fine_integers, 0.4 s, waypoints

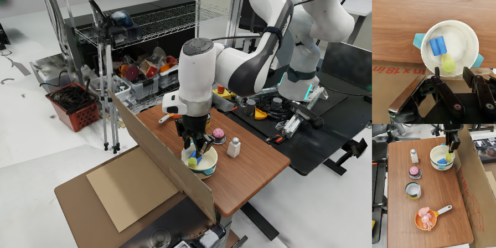R 685 103 108, 1 -1 -100, -16 99 -1, 48. Camera 984 508 655, -42 -63 -66, -83 56 0
68545,10342,10788,-2548,31226,-170,4822

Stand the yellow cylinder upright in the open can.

68700,10751,5905,-2674,31272,19,4795
